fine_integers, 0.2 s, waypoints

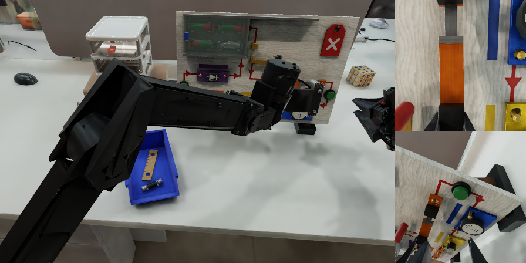R 444 -319 148, 90 37 -23, -4 -46 -89, 33. L 514 -138 157, 92 -31 -24, -25 0 -97, 20. Camera -30 33 483, 74 3 -67, 5 -100 1
44402,-31876,14757,-18182,7251,-11040,3255,51423,-13803,15696,-12598,16120,-13385,2001

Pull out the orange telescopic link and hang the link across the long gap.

44388,-31882,14768,-18202,7218,-11010,3352,51366,-12354,15931,-12587,16021,-13211,792
